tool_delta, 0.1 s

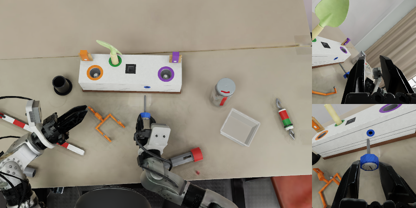R -29 869 221, -13 32 94, 92 39 -1, 27. L -173 730 206, 83 -17 54, 25 -74 -62, 23. Camera 924, 0 96 29, 100 0 0

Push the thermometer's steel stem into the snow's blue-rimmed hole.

R503503508498502499473 L500500500500500500501
